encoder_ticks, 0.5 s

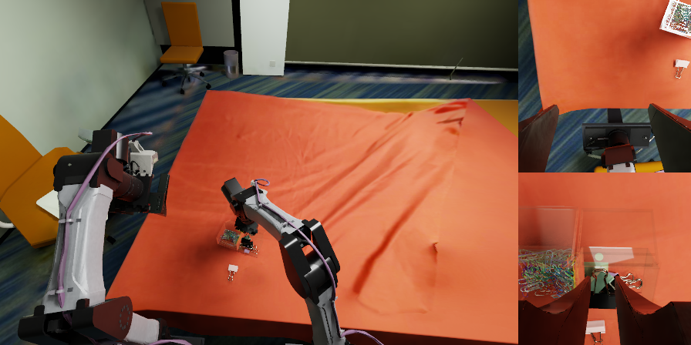R joints 37 118 96 -53 17 51, 359 17 66, 37 -9 -93, -26 -96 -2, 23. L joints 12 85 110 -88 6 10, 270 276 299, 46 -1 -89, 0 -100 1, 87. Camera -80 -40 823, 70 4 -72, 6 -100 1
2474,3396,3144,1441,2239,2627,23,2185,3014,3294,1049,2113,2165,87

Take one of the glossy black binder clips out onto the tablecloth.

2475,3401,3139,1446,2226,2622,22,2185,3014,3294,1049,2113,2165,87
